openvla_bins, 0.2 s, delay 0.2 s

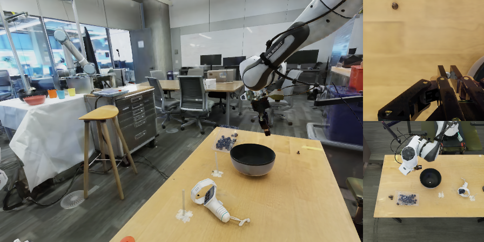R 400 53 820, 33 93 15, -47 30 -83, 10. Camera 469, -5 -94 -33

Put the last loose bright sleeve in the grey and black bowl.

113 134 117 132 126 134 1
